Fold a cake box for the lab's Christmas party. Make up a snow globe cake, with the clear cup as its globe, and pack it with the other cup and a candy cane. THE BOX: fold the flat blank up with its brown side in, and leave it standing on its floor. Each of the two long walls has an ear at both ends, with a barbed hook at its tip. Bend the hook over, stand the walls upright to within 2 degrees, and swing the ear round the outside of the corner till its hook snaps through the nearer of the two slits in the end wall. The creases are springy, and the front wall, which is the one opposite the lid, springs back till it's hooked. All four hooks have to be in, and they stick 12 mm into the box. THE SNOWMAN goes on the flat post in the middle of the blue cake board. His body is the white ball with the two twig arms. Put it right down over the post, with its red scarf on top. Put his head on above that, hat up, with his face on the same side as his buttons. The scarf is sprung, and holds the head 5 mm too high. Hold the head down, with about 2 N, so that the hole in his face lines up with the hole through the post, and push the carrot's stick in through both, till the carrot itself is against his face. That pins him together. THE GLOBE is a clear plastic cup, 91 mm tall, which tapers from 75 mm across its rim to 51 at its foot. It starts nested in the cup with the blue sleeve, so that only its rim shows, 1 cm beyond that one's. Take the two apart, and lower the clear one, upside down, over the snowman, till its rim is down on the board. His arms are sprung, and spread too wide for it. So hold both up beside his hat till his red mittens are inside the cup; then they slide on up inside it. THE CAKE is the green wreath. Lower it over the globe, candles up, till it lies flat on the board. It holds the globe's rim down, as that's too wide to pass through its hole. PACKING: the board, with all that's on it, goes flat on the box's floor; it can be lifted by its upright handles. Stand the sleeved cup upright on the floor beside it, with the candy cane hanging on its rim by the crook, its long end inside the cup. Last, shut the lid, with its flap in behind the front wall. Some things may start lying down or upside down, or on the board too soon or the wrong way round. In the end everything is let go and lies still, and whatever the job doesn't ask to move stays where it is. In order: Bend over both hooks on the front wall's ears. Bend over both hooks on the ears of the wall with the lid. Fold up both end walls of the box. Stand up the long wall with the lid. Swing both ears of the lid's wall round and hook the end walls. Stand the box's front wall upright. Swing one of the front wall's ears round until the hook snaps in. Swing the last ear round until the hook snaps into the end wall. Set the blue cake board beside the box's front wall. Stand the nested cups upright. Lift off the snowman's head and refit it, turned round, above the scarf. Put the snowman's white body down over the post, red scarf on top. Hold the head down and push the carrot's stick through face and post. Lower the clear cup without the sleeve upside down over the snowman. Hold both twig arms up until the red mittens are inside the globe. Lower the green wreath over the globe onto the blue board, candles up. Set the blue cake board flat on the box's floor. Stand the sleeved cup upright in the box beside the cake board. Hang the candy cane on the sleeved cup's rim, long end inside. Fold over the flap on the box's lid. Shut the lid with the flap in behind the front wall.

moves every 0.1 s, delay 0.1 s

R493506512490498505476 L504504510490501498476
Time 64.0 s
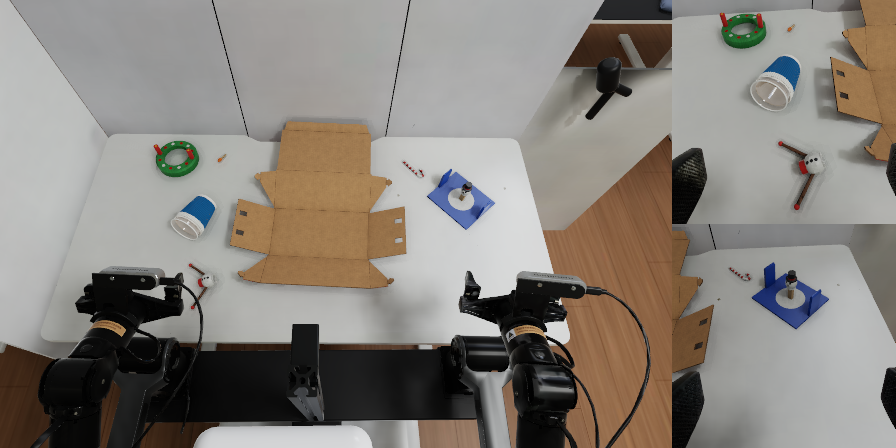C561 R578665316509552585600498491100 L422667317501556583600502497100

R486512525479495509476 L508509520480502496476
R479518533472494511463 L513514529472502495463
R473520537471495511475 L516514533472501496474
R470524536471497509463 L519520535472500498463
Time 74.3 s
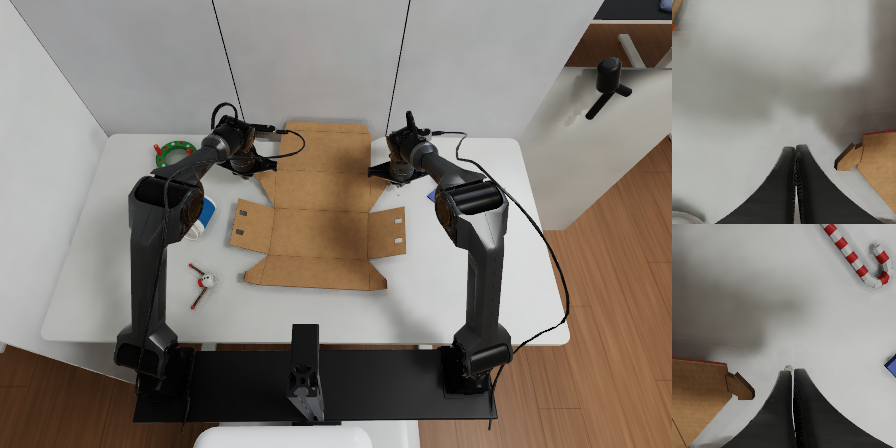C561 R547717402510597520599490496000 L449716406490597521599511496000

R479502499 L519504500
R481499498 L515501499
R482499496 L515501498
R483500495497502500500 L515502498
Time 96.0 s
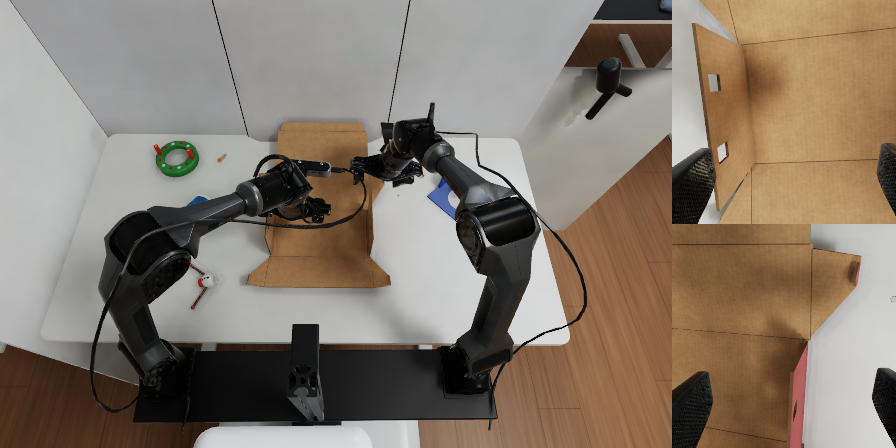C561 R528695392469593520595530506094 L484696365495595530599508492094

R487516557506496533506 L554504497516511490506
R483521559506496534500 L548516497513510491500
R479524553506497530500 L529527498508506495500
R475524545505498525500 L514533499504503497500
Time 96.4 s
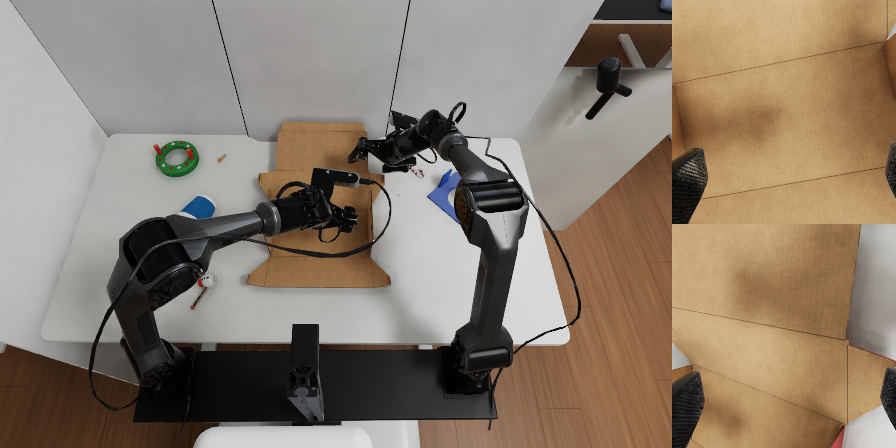C561 R524704411438576522579561511099 L500699364507589545598501481099

R482514526504498515500 L504541500
R489503512502499508500 L501548501
R496494503502499504500 L501553500
R498492502501499503500 L501555500
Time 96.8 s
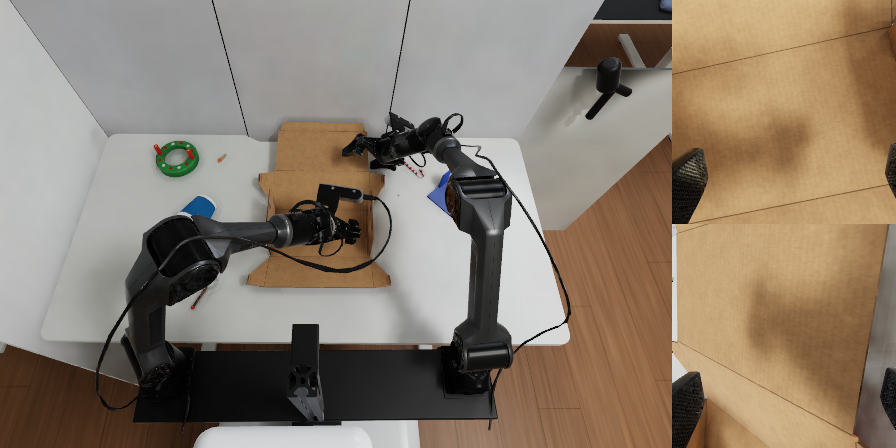C561 R520710417430568523571569512099 L500713364508588546598501481099

R499493501 L501537500
R499493501 L501518500
R499495500 L500505500
R499496500
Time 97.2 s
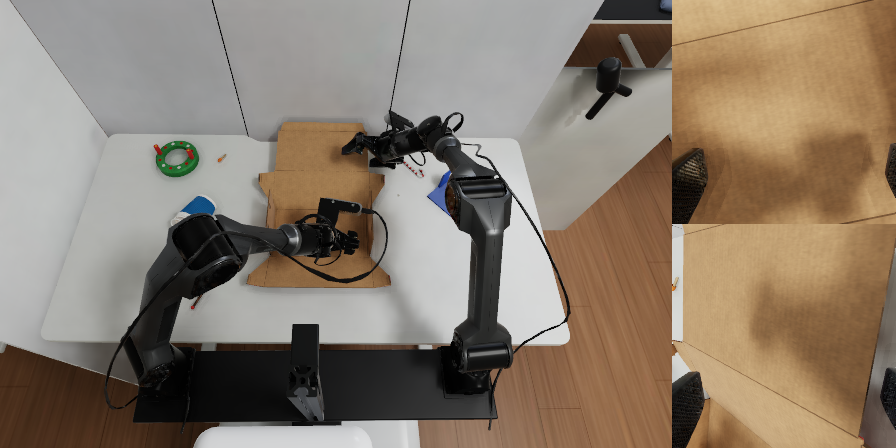C561 R520709417430567523571569514099 L501722364508588547598501481099

R499496500
R499496500
R499496500
R499496500
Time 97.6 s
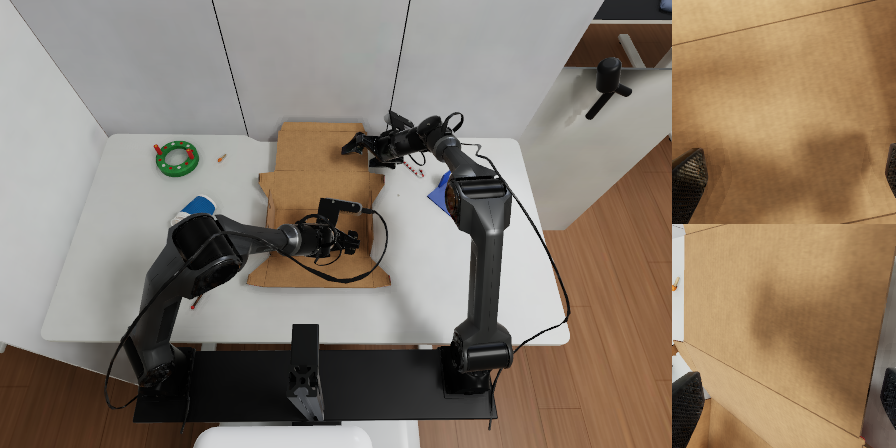C561 R519708417429567523570570513099 L501723364509588546598501480099

R500497500
R500498500
hold
hold
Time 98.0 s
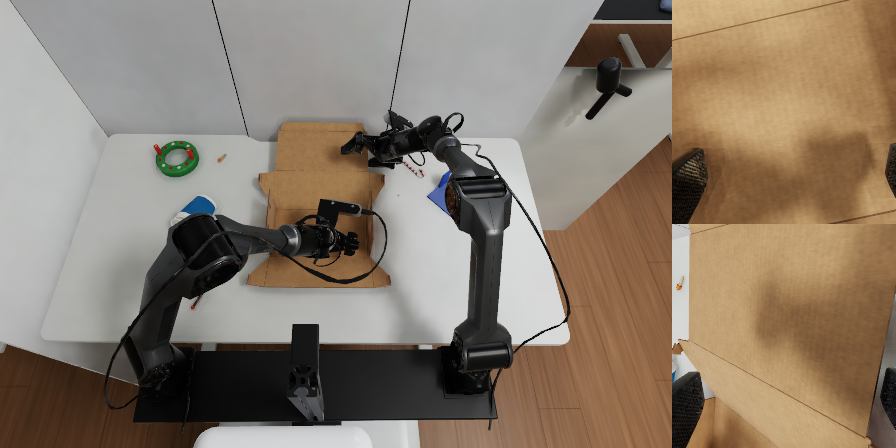C561 R519708417428566523570571514099 L500723364509588546598500480099

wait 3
R493507504 L501507500
R485514507 L501516500
R479521510500501500500 L501520500
R475526510 L499521499
R481519508 L499519499
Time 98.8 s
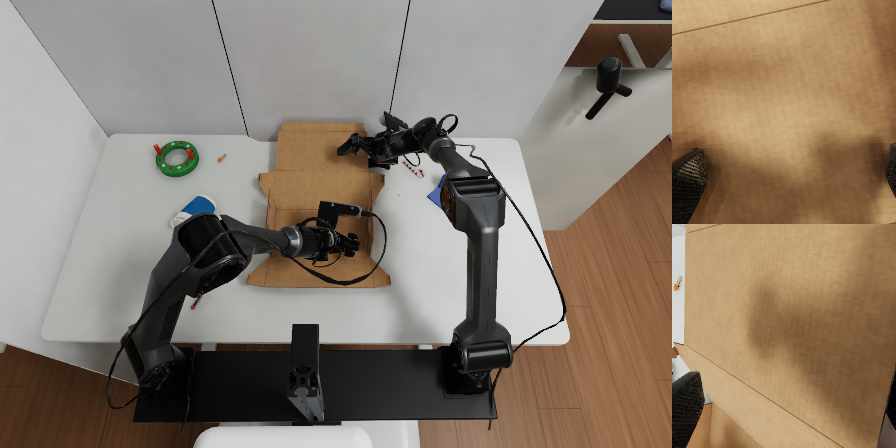C561 R514713418428566521569571514099 L501727364510588547598500480099

R490510506500503500500 L499517499
R497489498503501500500 L499517498
R499473491507498499500 L498516496497500501500
R501466481511493498495 L498516495497500502500
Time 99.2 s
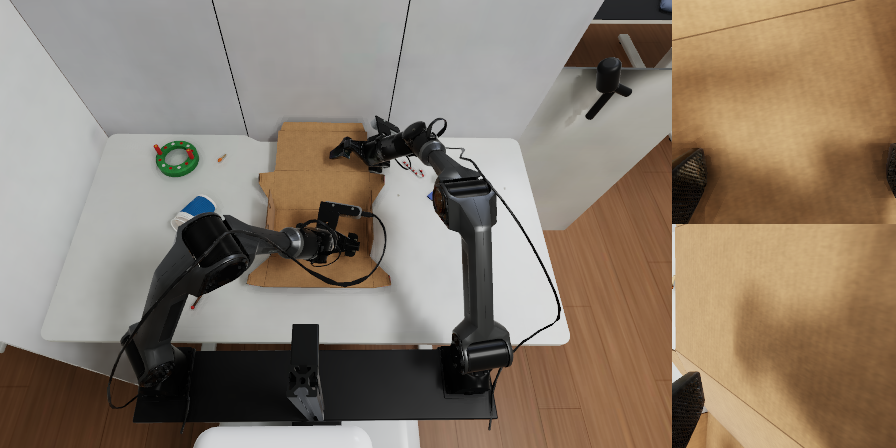C561 R512713417428566521569571515099 L501727366510587549598500480099

R502464474515490498495 L498516495497500502500
R505467469518487498478 L498516495497500502500
R508470464520485498481 L497516495497500502500
R509475461522484497471 L498516495496500501500
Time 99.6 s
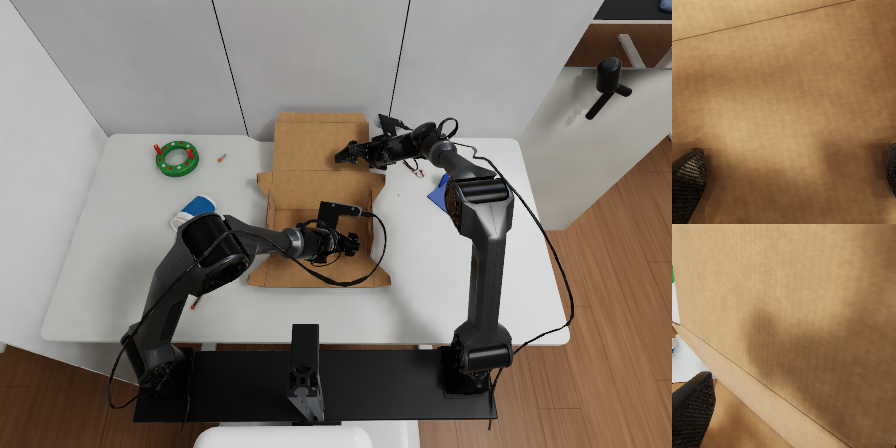C561 R515703408427564524568565536078 L501727366510587549598500480099

R509479458522483497480 L498516494496500501500
R508484461521484497477 L498516496496500501500
R506487463519485498486 L498516499497500502500
R503490467515488498490 L498516500497500501500
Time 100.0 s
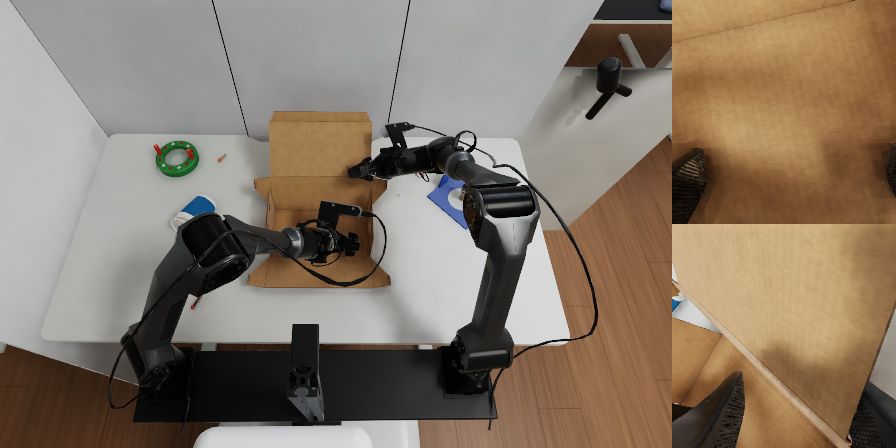C561 R520698396425561526562551560046 L502726366511586549598500479099

R500491469511490499500 L497517501496499501500
R497494469507493500500 L496517502496499501500
R496495469504495501500 L496517503496499502500
R495497469502497501500 L495518500496499502500
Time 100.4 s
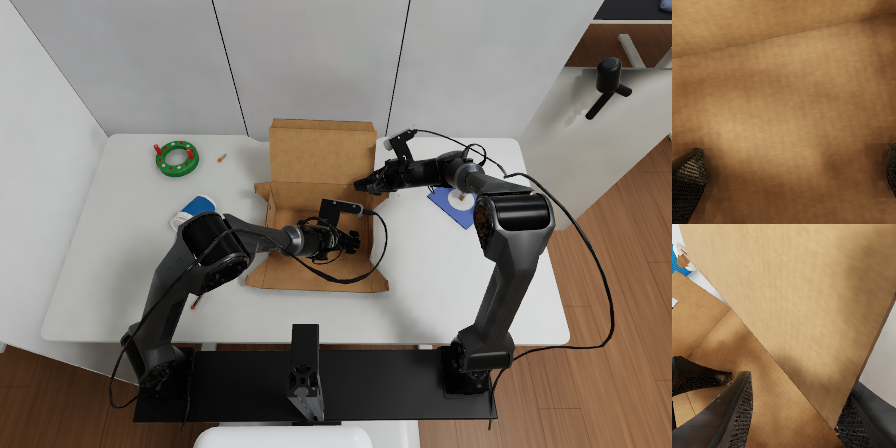C561 R521697387424560526558544569043 L502726368511586549598500478099

R494498469 L495518499496499502500
R493497477 L494518497496498502500
R492496486 L494516497497498502500
R492495491 L494516497497498502500
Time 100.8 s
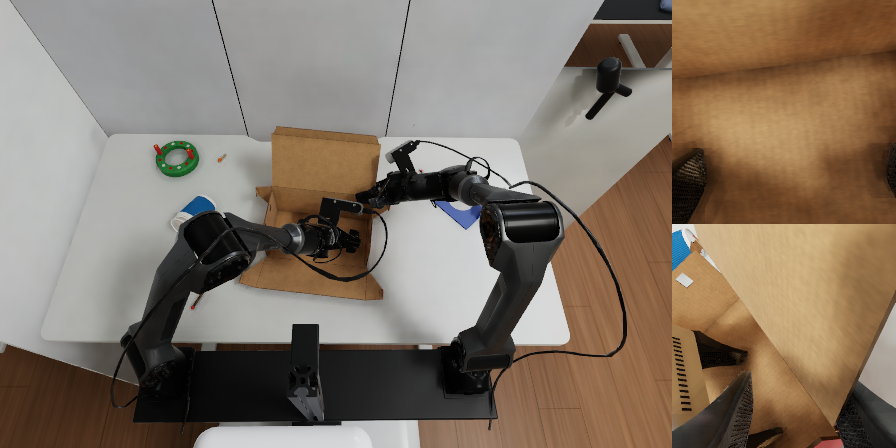C561 R522698382424560527558543569043 L502727368511587549598500478099

R492495492500497502500 L494516497497498502500
R492495507500497502500 L494505493497498502500
R492495522500497502500 L494494490496498502500
R497493528 L494484488497498502500
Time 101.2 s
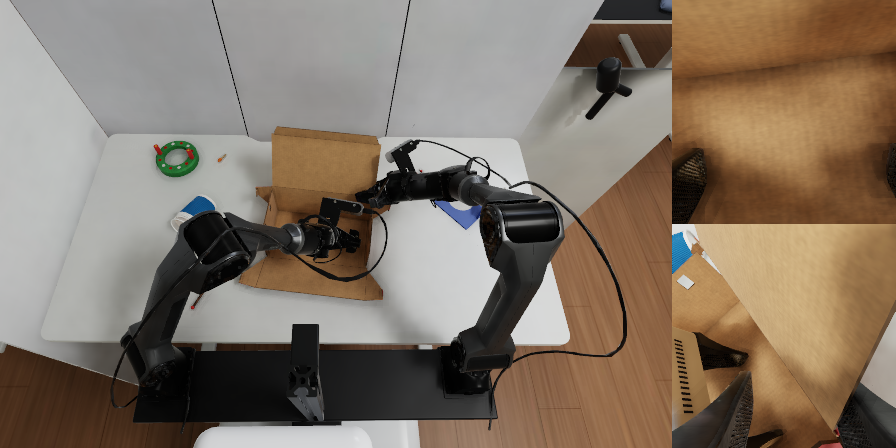C561 R521696385423558527557542571043 L502727368511587548598499478099

R505496527 L495475487497498501500
R520489509497499499500 L497478491
R534480495497500499500 L499487494
R528484490 L499496495
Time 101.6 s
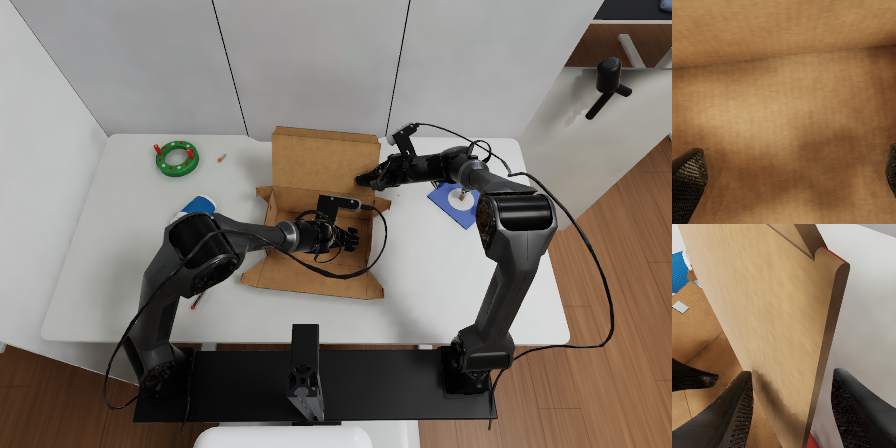C561 R525692391423558526556543571043 L501720365510588546598499480099

R514490492 L499499496
R504498494 L499499497
R499502495 L500499497
R499502495 L500499497
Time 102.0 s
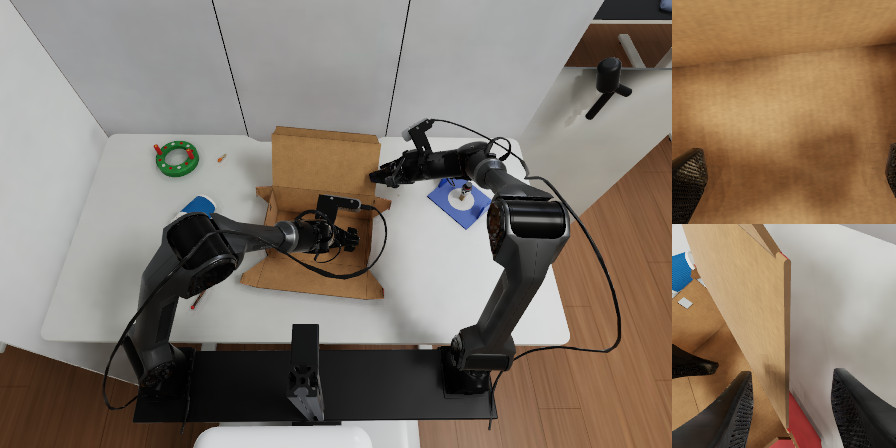C561 R529689390423558526556543571043 L501721365510588546598499481099

R499502495 L500499497
R499502495 L500499497
R499502495 L500499497
R498502495 L500499497
R499501496 L500499498
R499501497
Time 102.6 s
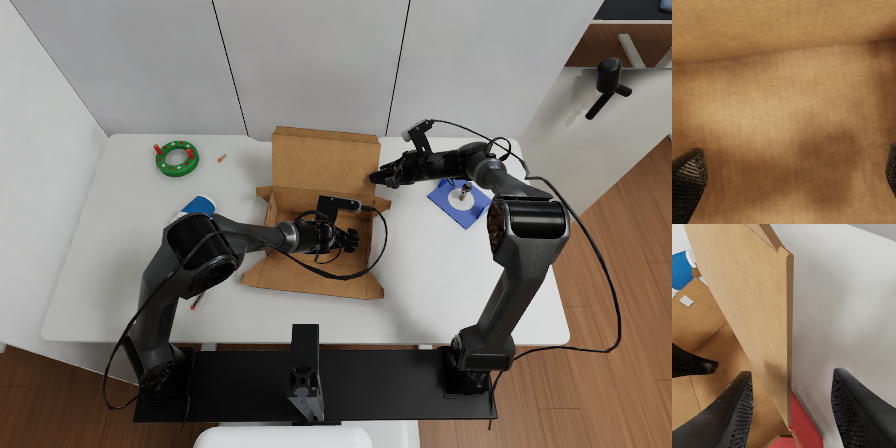C561 R529689390423558526556543570043 L501721364509589546598500481099

R499501498
R499501498
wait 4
R492508497498503500500 L499509495500504500500
R484515496497507501500 L498519489500508501500
R478521497497511501500 L498525488501510500500
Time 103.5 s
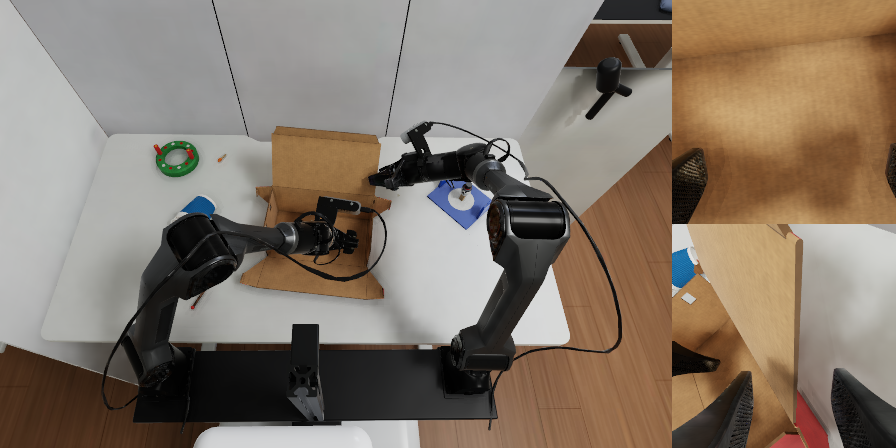C561 R527691387423558525557546569043 L499722363509589545598501478099

R477523501498513501500 L501525490501509499500
R486515504500510500500 L503524494500506499500
R495507506501506499500 L503523497499503499500
R501503506501503499500 L502518498
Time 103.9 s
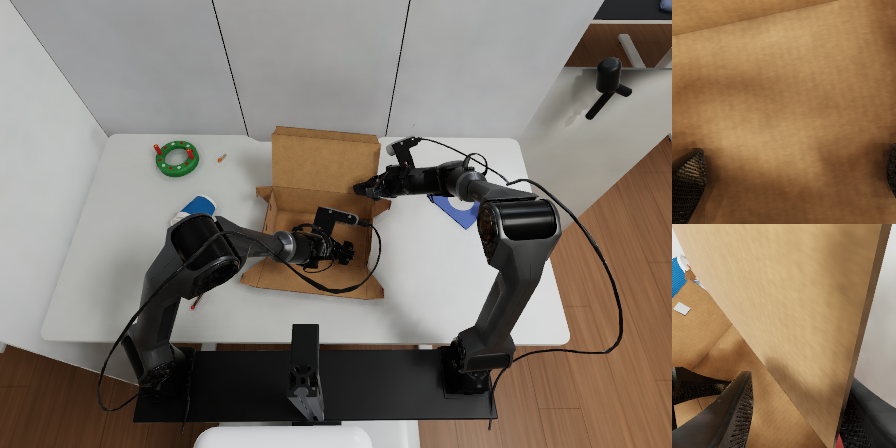C561 R520696386424558530562549562043 L500727361514587546596500471099

R503502505 L500517497
R503502505 L498517495
R503502504 L497516495497500502500
R503502505 L497517495497500502500
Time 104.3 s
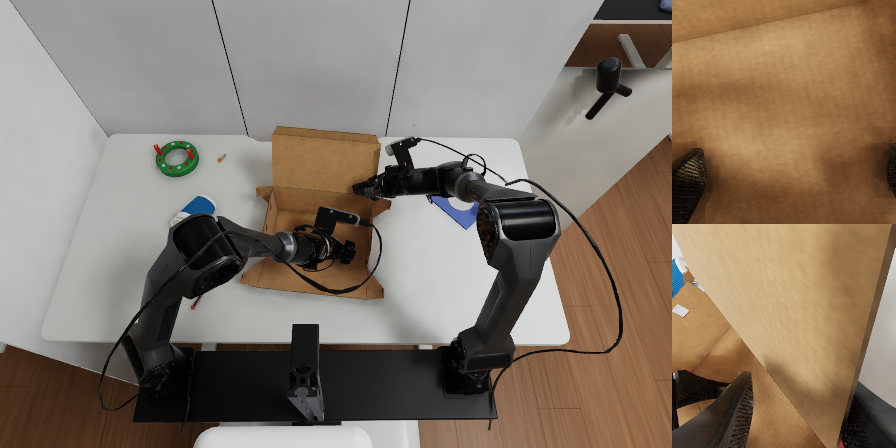C561 R520696386425558530562548561043 L500727362515587547596500471099

R503502505 L497517494497501502500
R502501497502501498500 L497517497497501502500
R502499490504500498500 L498516499497500502500
R502499485505499498500 L498516500497500502500
R501498484505499498500 L498516502497501502500
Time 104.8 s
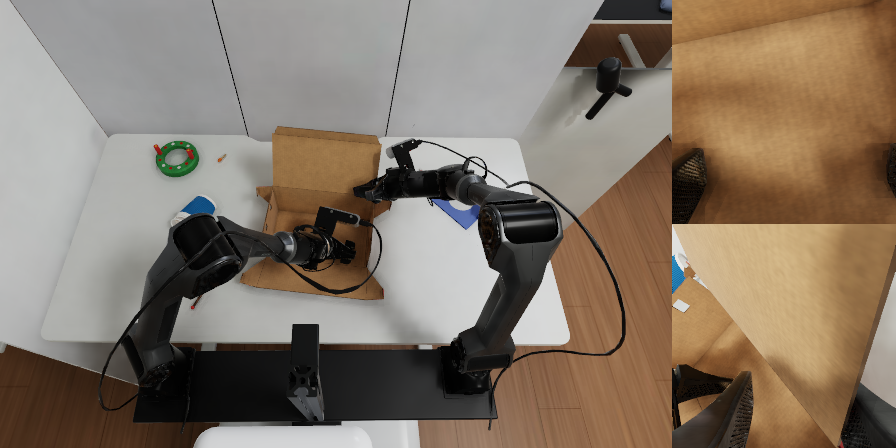C561 R521697383426559532563546562043 L501727362515587547595500470099

R498498481503499499500 L497516503497500502500
R496498480 L497516504497500502500
R494500478 L496517503497499502500
R493500478 L495516501497499502500
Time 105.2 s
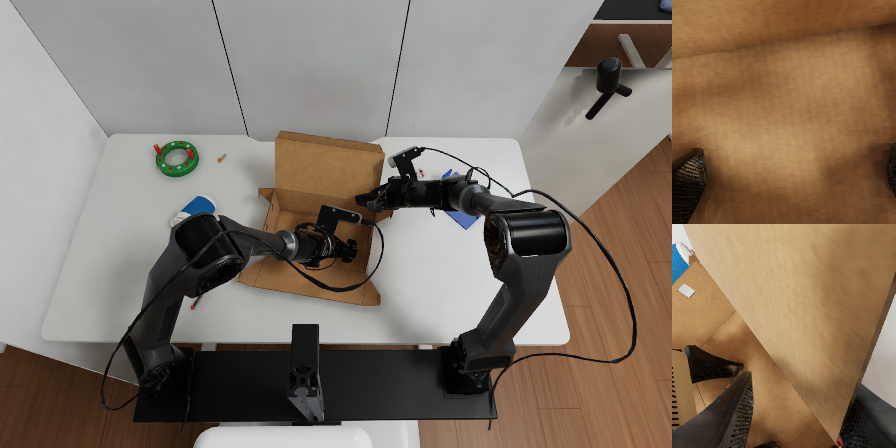C561 R522697377427559533564544563043 L502727363516587547595500469099

R493500484 L494516500497499502500
R494499491 L494517499497499502500
R493499494 L494517499497499502500
R493499495 L494516499497499502500
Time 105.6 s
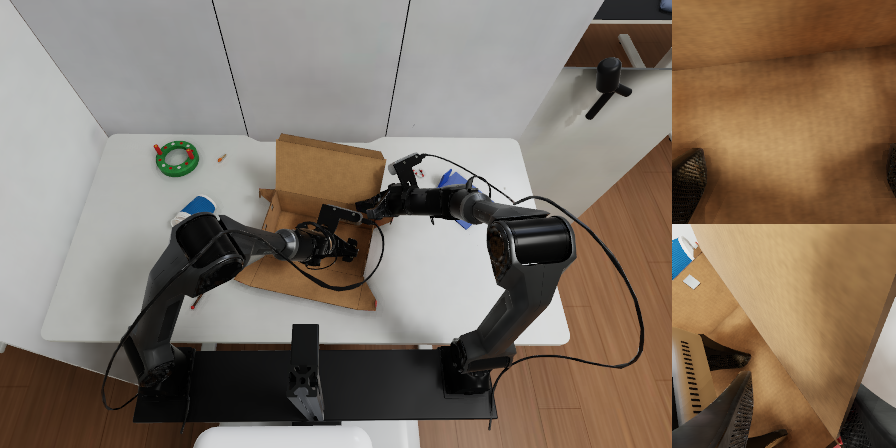C561 R522697375427559534565543563043 L502727363516587547595500469099

R495499509 L493506495497499502500
R497499524 L493494492497499502500
R502496531 L493485490497499502500
R510495531 L494475490
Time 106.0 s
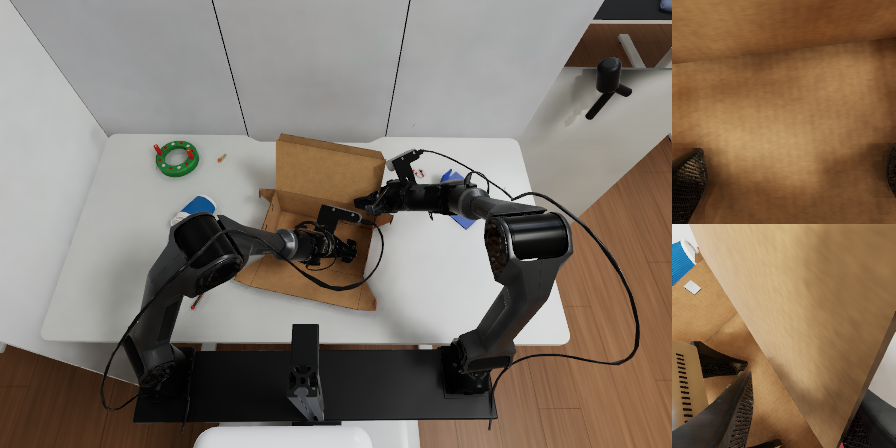C561 R521696380426558533563543565043 L500725362514588545595500470099

R524486513 L497480494
R535478497 L499490496
R528482493 L499498499
R515489496
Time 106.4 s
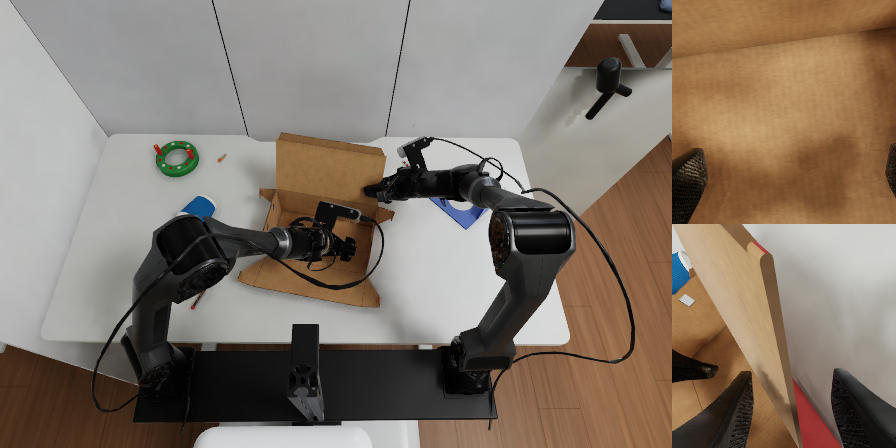C561 R529690382426558533563544564043 L500720360514588545595500470099

R505498498
hold
hold
hold
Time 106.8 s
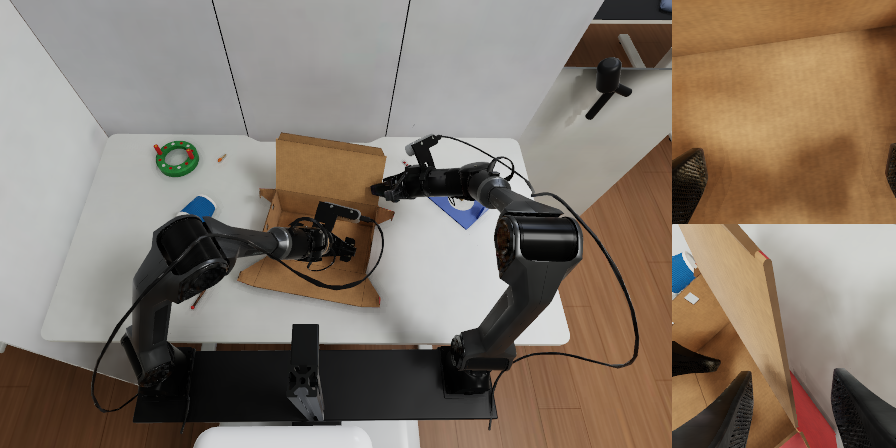C561 R530690382426558533563544564043 L500720360514588545595500470099

R503500494499506489520 L490480502
R506500487498512478520 L480459504
R508502487498515473519 L472445507500502500500
R511506490499515473510 L466442510500502500500
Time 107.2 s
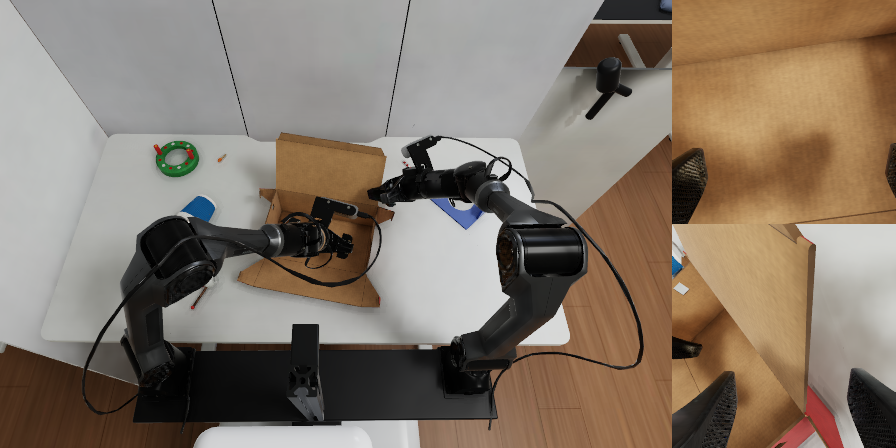C561 R530689377439571536573533559066 L496709361515588545595500469099

R511510493499514477507 L464458517500508500488
R510511495500513480500 L463472523500512501488
R509511498501511483500 L466486527500516501485
R507511499502510485500 L470491528501517500490
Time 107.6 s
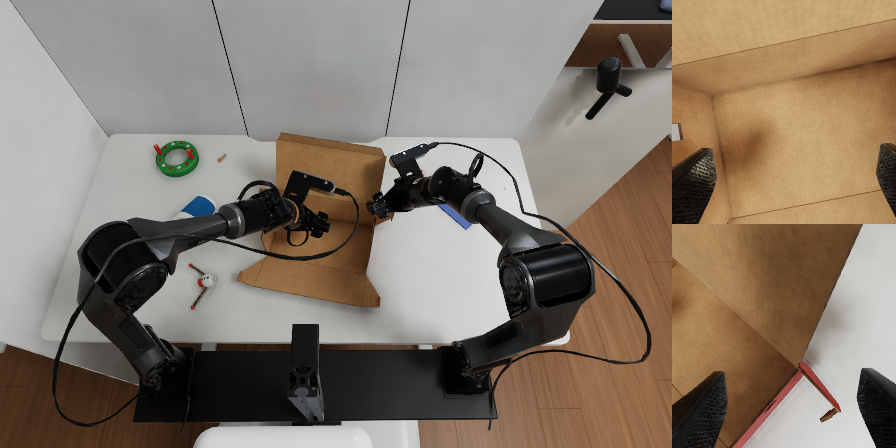C561 R533694372463585538586516549072 L483698367517589542592501460085

R504515502503508487500 L473494529501517499490
R501518505503507488500 L474495529502517499494
R500513507503505492500 L473495532503517499500
R498508507503503497500 L472496534503518499500
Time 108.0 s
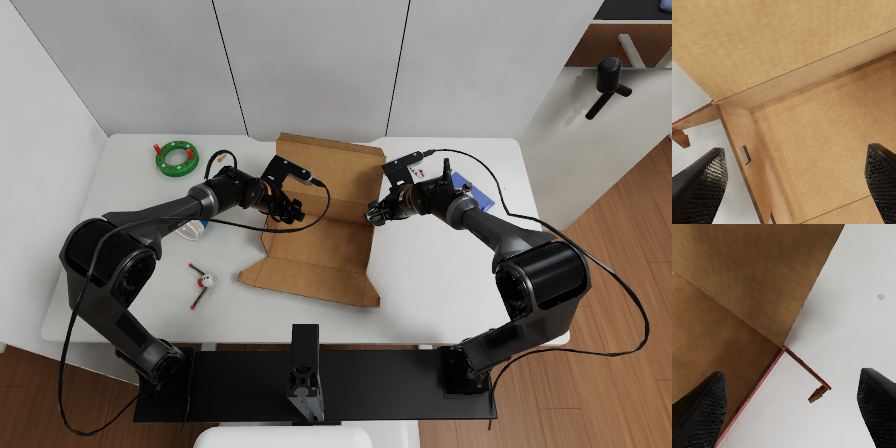C561 R535699371480589540591502542072 L473696375526589537582499443076

R497502507 L474505534502517499500
R496501507 L478514533501516500500
R496500506 L487513523500510500500
R496501506 L494508513500505500500
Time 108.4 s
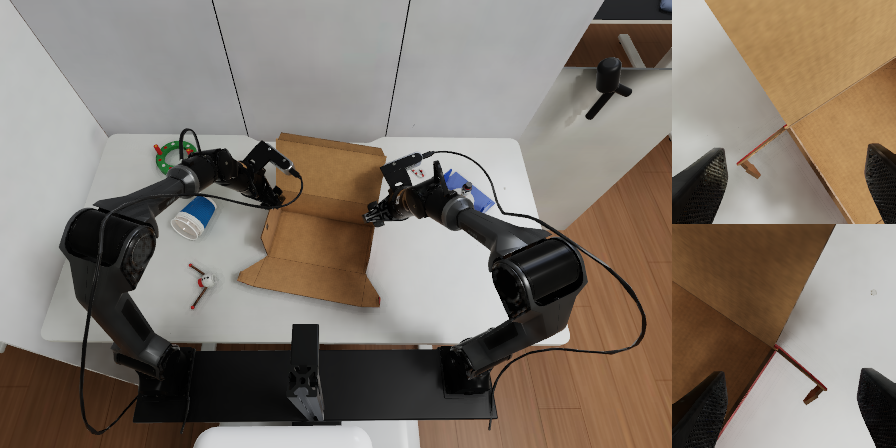C561 R535699371481589541592501540072 L465699384533589532571499430076

R496501506 L498503507
R496501506 L500502505
R496501505 L500502505
R496500505 L500502504
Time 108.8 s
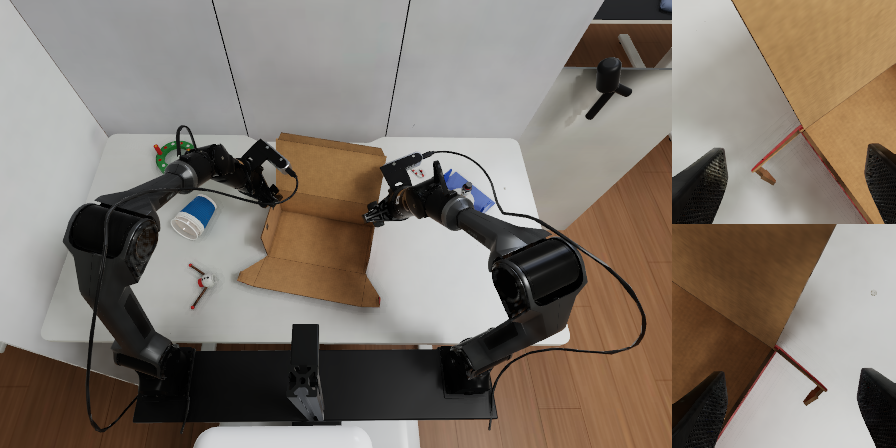C561 R535699371481589541592501540073 L465699385534589532570499428076

R496501506 L500502504
R496500506 L500502504
R496500506 L500502504
R496500506 L500502504
R496500506 L500502504
R496500506 L500501503
R497500505 L499501502
R497500503
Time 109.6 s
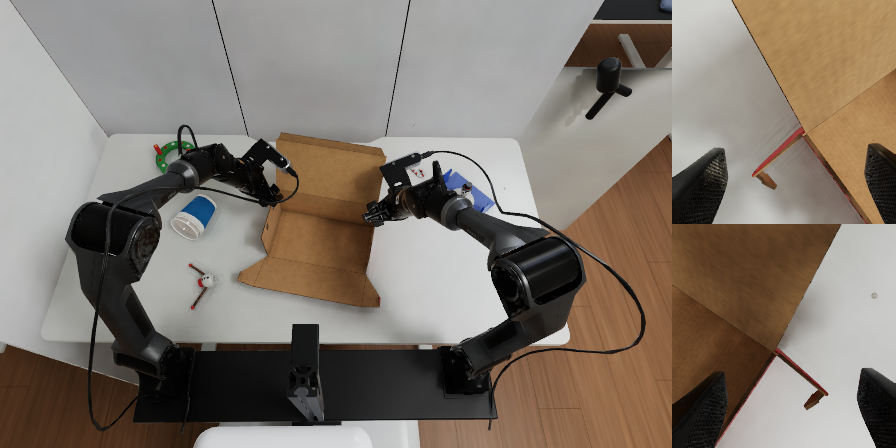C561 R534699372480589542591502540072 L465699385534589532570499428076

R498500502
hold
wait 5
R498506504 L503507504
R496514508 L506514507
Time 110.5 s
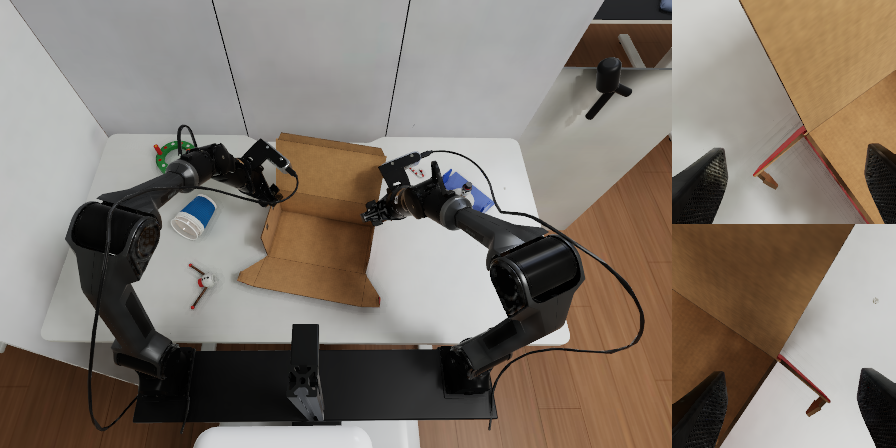C561 R534700373480588542591501541072 L465700386534589532570499429076

R494519511 L509519509
R493520512 L510521510
R492511508501503500500 L511514504501497500495
R492503503501506501500 L510506499501494499495
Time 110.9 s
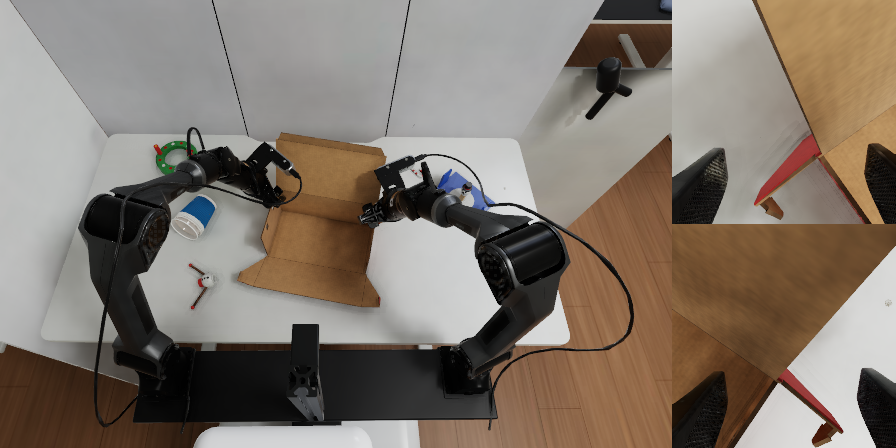C561 R532707375481589541591501541072 L467707389533589532571499430074

R492498499501511501488 L508500494501490499487
R493497498501514501488 L505501491500487500489
R494498496500518501484 L504499490500484500485
R497499495499520500490 L503497490501481500489
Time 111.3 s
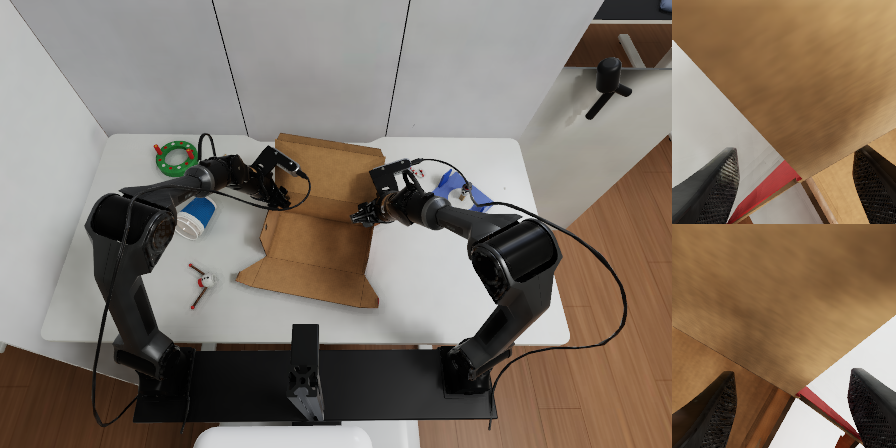C561 R529706375485588545596501529057 L469708387529589536580499439058

R500500494498523500486 L502498490500478499485
R501501494499525500490 L502498490500476499489
R501501495499526500486 L502498491500476499486
R502501495499526500491 L501499492500477499490
